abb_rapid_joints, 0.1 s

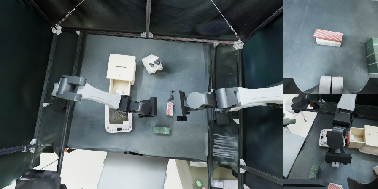R joints 0 71 71 -41 -1 0, -58 -142 261, -14 75 -65, 98 18 -1, 74. L joints 6 124 79 -3 -9 -10, -50 -45 23, 7 -68 -73, -99 -10 0, 44. Camera -149 -10 1048, 18 1 -98, 9 -100 0
T_ROB_R: MoveAbsJ [0.2,70.6,71.1,-41.0,-0.8,-0.4], vmax, fine, tool0;
T_ROB_R: g_MoveTo 73.8;
T_ROB_L: MoveAbsJ [5.6,123.8,79.4,-3.0,-9.4,-9.9], vmax, fine, tool0;
T_ROB_L: g_MoveTo 43.8;

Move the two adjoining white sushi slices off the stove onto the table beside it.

T_ROB_L: MoveAbsJ [5.5,123.8,79.7,-3.2,-9.5,-10.0], vmax, fine, tool0;
T_ROB_L: g_MoveTo 62.0;
